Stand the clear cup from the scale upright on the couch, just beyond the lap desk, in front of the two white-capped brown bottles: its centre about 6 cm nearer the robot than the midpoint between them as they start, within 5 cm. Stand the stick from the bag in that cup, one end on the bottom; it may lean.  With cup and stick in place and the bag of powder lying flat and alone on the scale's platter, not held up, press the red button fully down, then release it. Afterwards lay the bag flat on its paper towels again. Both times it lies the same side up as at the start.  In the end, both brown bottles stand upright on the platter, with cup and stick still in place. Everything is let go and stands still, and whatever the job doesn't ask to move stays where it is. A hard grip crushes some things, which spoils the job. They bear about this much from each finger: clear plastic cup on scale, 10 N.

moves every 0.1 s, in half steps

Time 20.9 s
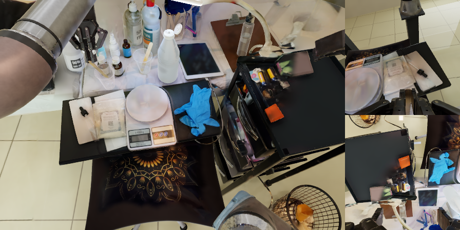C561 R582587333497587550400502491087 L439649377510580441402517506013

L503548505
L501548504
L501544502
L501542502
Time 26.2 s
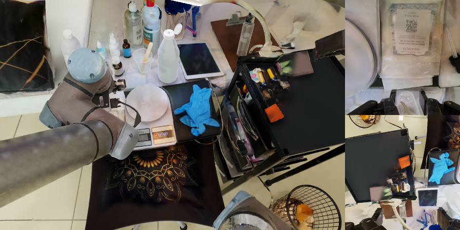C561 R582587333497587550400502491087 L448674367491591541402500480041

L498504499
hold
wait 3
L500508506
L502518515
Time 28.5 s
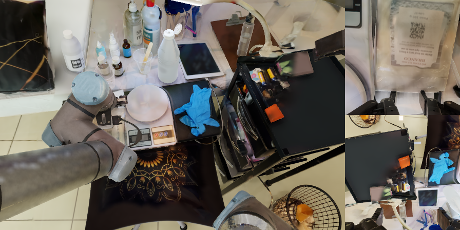C561 R582587333497587550400502491087 L450684357491591541402500480041

L507500452
L507500452
L507500452
L505500452
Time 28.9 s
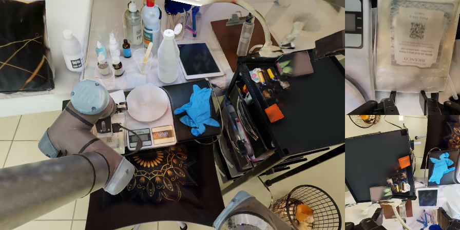C561 R582587333497587550400502491087 L450684351491591541402500480041

L505502452
L505502452
L504500464
L505500476
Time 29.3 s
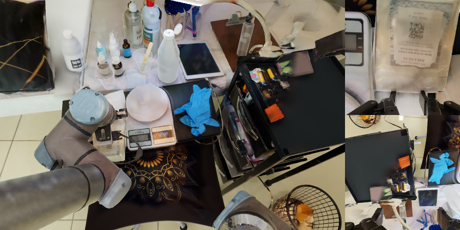C561 R582587333497587550400502491087 L451684346491591541402500480041

L499474496
L495448511
L478416527493504490509
L463388544485508481509
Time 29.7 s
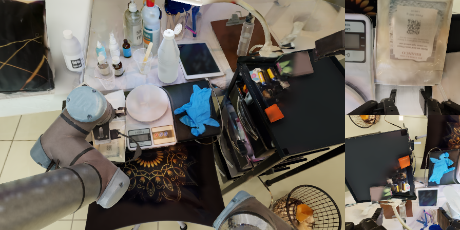C561 R582587333497587550400502491087 L450680346492591540402500480041

L450372552475512470520
L438362558468516464520
L431358562464518459523
L428354563462518456522
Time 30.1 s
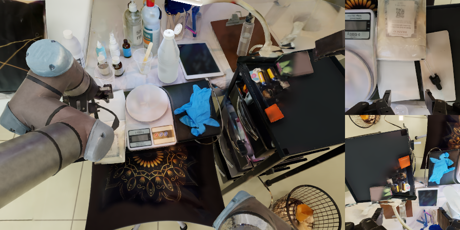C561 R582587333497587550400502491087 L443665353507596528402511485060

L426354563463518454523
L426354563463518454521
L433370554468516460517
L441388548470514465516
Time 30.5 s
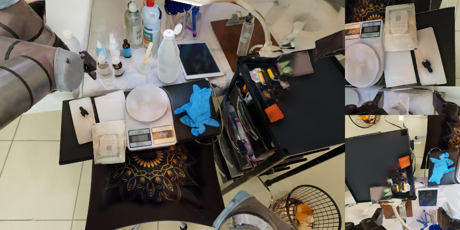C561 R582587333497587550400502491087 L435648360525596511404527490081

L460420532480510476507
L473448522488506484506
L486470513494504492500
L494484507
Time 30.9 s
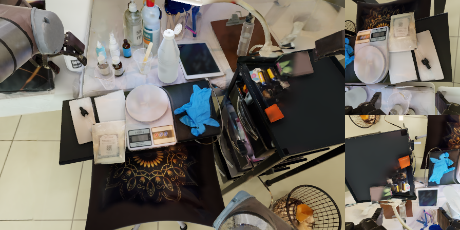C561 R582587333497587550400502491087 L431641363533594504406534491087

L497492503
L499496502
hold
hold
